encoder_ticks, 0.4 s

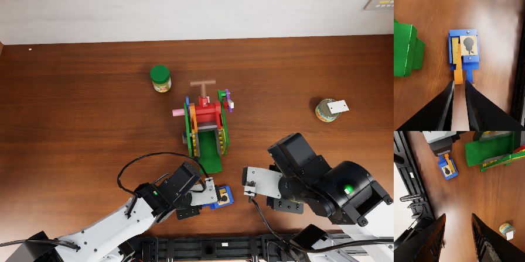R joints 32 59 60 -79 -2 -49, 149 -148 184, 15 14 -98, 98 -17 13, 45. L joints -48 76 27 -18 14 28, 141 28 26, 7 -46 -89, -98 -20 3, 18. Camera 67 31 785, 36 0 -93, -2 -100 -1
2417,2722,2728,1148,2025,1496,45,1503,2913,2354,1847,2209,2367,18

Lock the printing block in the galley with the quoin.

2287,2667,2788,1108,2017,1482,46,1486,2844,2423,1732,2169,2242,17
